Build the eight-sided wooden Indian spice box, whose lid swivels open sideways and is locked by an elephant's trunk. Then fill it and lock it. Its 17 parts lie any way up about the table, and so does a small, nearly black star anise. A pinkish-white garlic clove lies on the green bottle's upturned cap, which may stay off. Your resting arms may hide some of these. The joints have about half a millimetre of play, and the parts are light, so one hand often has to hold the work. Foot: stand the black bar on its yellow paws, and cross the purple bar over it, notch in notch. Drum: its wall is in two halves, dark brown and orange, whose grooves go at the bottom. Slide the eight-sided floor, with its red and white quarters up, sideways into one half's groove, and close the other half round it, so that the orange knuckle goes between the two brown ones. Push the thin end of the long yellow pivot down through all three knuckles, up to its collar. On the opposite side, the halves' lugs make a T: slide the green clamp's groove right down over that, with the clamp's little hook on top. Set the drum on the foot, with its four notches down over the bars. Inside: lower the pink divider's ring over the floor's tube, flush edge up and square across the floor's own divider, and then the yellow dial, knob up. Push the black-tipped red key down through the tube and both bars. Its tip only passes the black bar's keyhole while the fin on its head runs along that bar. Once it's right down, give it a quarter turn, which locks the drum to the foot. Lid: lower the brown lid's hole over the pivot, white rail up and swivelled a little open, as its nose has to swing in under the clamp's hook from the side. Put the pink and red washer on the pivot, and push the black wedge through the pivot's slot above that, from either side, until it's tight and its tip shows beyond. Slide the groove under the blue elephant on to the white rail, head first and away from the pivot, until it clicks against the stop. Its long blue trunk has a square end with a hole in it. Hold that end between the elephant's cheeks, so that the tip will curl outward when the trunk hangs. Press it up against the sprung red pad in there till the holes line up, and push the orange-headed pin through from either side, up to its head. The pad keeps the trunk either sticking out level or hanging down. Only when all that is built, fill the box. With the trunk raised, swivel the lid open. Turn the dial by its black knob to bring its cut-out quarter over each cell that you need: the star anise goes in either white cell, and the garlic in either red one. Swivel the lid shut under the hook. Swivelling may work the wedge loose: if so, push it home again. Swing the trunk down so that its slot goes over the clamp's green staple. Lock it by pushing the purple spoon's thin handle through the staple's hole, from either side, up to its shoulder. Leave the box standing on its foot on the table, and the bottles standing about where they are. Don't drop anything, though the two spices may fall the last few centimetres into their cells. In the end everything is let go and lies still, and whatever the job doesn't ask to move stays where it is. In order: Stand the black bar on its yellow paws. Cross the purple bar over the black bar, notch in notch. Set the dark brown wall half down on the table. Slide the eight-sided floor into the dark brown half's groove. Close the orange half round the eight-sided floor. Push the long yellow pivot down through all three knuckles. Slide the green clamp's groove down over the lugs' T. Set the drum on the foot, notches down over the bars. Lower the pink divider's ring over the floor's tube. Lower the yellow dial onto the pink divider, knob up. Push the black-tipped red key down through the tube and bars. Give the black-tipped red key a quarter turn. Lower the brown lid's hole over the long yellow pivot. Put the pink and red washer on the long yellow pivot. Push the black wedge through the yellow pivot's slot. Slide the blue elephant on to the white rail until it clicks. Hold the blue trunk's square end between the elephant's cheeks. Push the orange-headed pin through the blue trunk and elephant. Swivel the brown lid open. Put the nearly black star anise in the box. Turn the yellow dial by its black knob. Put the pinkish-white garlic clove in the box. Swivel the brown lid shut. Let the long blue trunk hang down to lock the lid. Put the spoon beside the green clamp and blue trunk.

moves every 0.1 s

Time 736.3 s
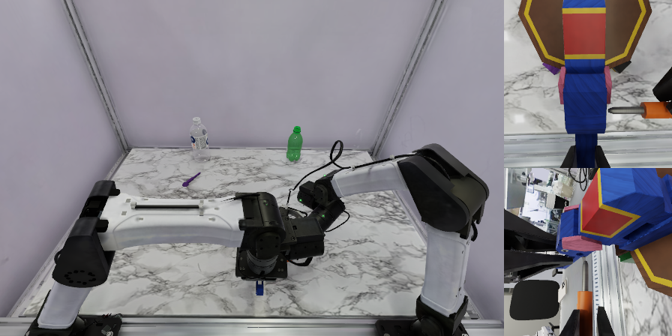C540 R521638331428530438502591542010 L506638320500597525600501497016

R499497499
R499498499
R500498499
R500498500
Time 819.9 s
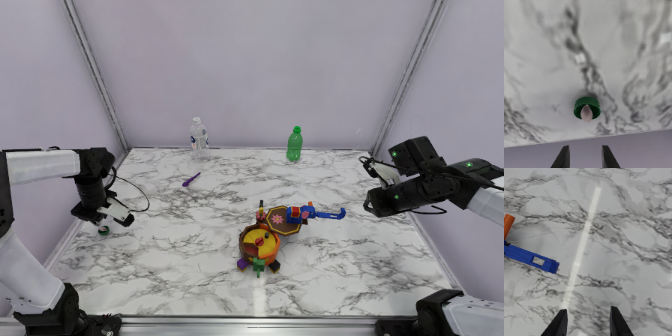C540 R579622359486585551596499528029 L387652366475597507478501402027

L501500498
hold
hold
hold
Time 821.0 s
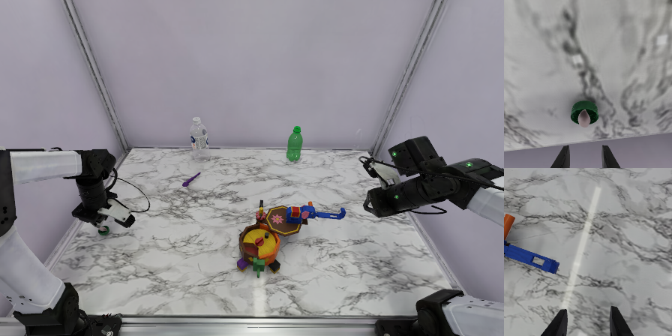C540 R579622359486585551596499528029 L386654365475597504481500402027

L494520502500493501500
L494516504501494501500
L494515503501496501500
L494515503501497501500
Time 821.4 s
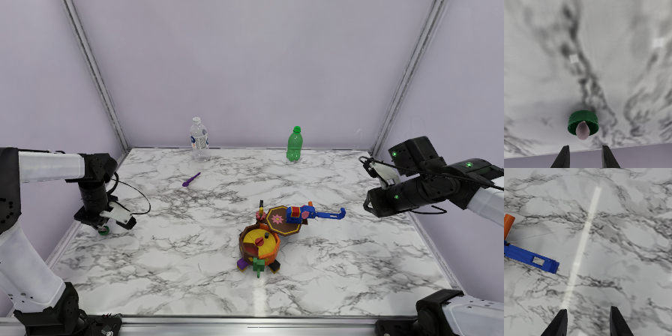C540 R579622359486585551596499528029 L385657365474597503485499401027

L495516503
L494516503
L495513503
L496510502
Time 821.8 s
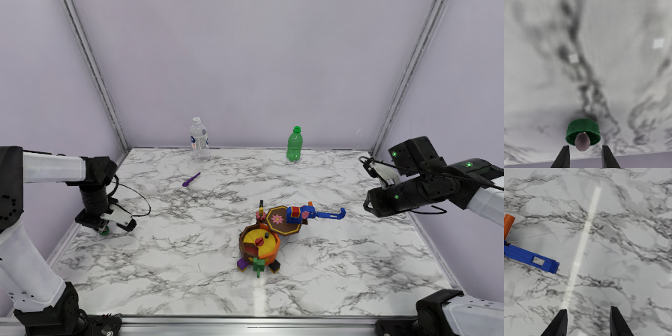C540 R579622359486585551596499528029 L385660366474597503486500401027

L497507502
L497506502
L497506501
L498506501
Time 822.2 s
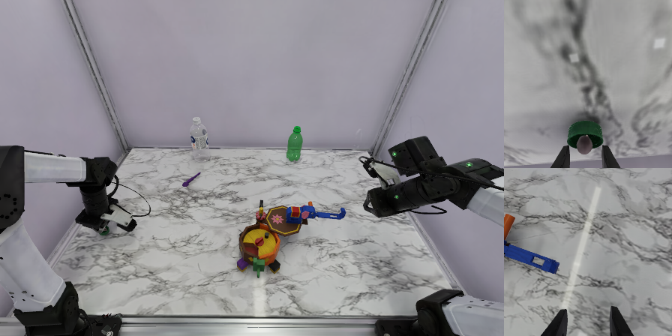C540 R579622359486585551596499528029 L384661366474596504486500401027

L499504500
hold
hold
hold
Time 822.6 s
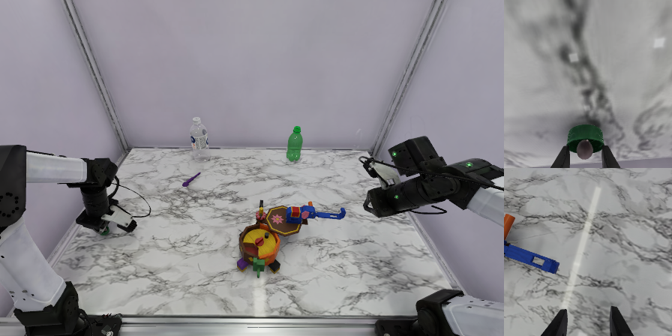C540 R579622359486585551596499528029 L384662366474596504486500401027

L500500499500499500495
L500500499500499500495
L500500499500499499494
L500500500500500499494
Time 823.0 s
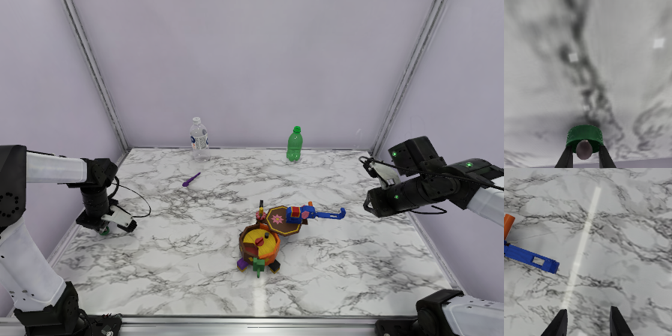C540 R579622359486585551596499528029 L384662366473596503487500401021

L500500500500500500494
L501500500500500500494
L501500500500500500494
L501500500500500499494
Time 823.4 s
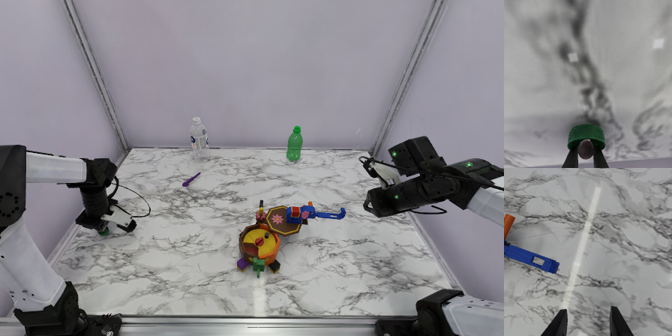C540 R579622359486585551596499528029 L384662366473596503487500401013

L501500500500500500495
L501500500500501500495
L501500500500500500495
L501500500500500500495
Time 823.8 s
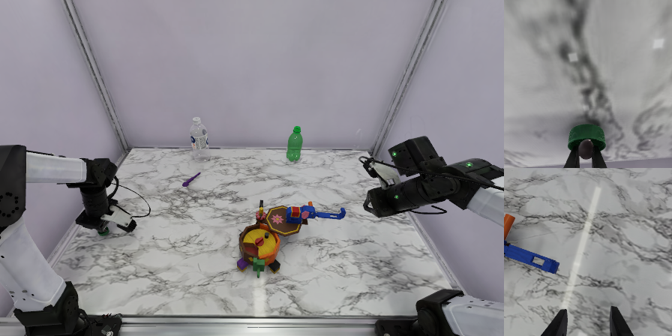C540 R579622359486585551596499528029 L384662366473596503487500401012

L501500500500500500507
hold
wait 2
L508486504500503499500
L514471509500505499500
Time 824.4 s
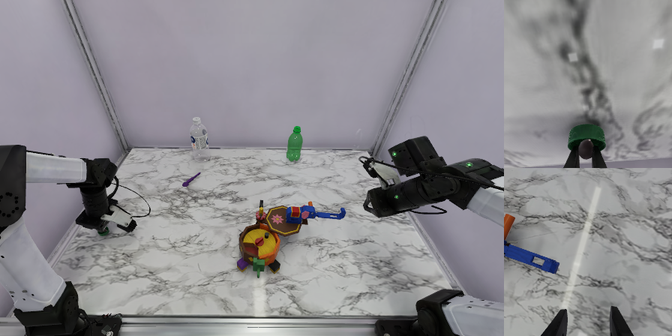C540 R579622359486585551596499528029 L384662366474596502487499401012

L526468516501507499500
L535467525503509499500
L541473526503510498500
L531481517501507498500
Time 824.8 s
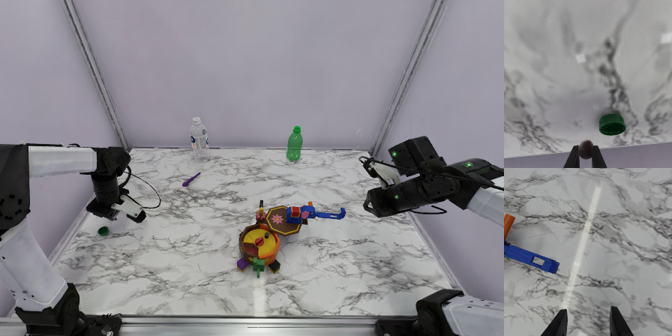C540 R579622359486585551596499528029 L394654372474596508477502403012

L531485515500507498500
L535488514500507498500
L542486517501509498500
L536487516501507497500
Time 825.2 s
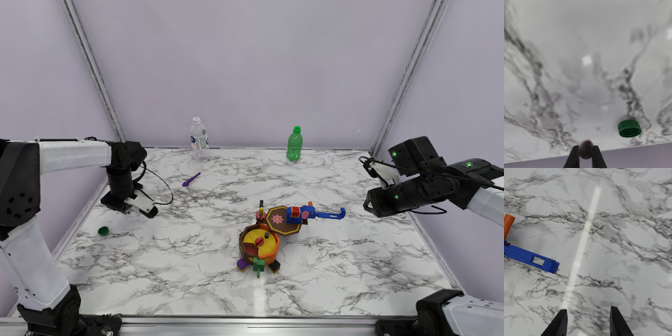C540 R579622359486585551596499528029 L404651376475596510469502405012

L536487513501507497500
L538487511501507497500
L544485511501508497500
L539487510501507497500
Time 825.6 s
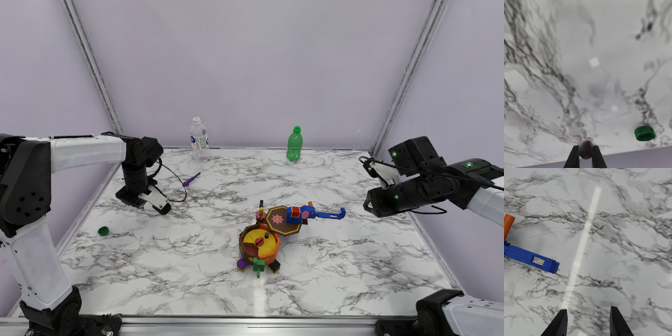C540 R579622359486585551596499528029 L415649380477597513461503408012

L539487507501507497500
L539488504500507497500
L545487505500508497500
L539488505500507497500
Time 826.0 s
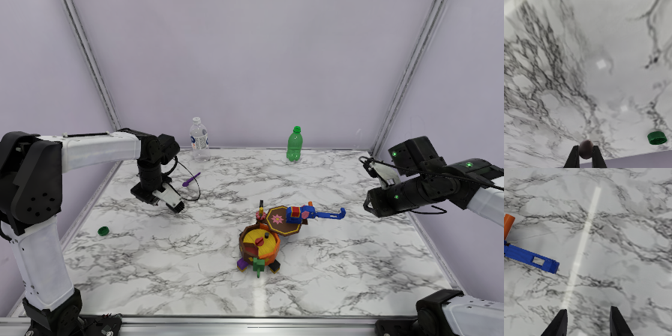C540 R579622359486585551596499528029 L426647381479597515454504411012

L540488501500507497500
L540488498500507497500
L545487497500508497500
L538488499500506497500
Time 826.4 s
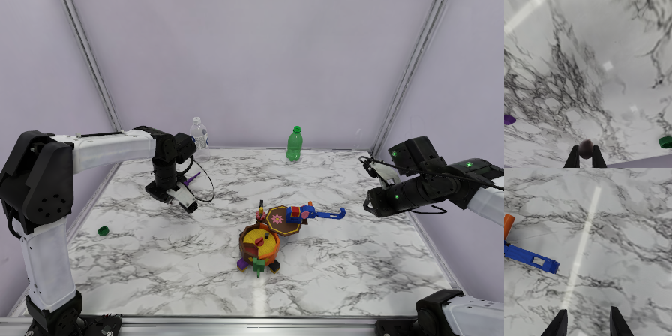C540 R579622359486585551596499528029 L438645381482597517447505416012

L540489495500506496500
L540489493499506496500
L545488491500507496500
L538489494500506497500
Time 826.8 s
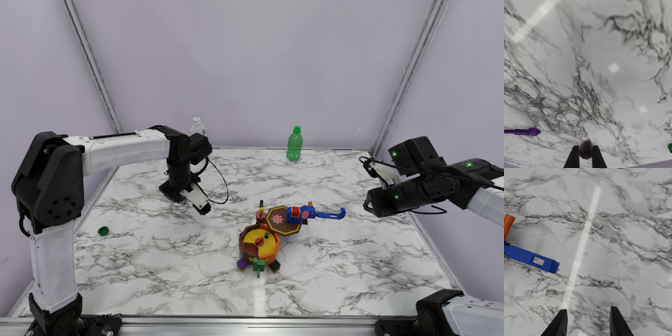C540 R579622359486585551596499528029 L449643379485597518441506420012

L539490489499507497500
L539489487499507497500
L543488485499508497500
L535489488500506497500
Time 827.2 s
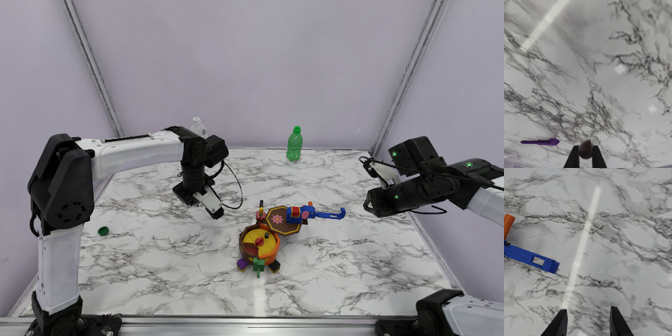C540 R579622359486585551596499528029 L460642375487597519435506425012

L537490484499507497500
L537490482499506497500
L541489480499507496500
L534490484499506496500
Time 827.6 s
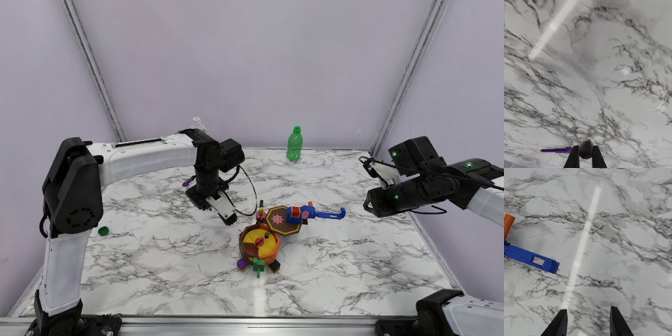C540 R579622359486585551596499528029 L471640370490597520429507430012

L535490479498507497500
L535490478498507497500
L539489475498507497500
L530491479499505497500
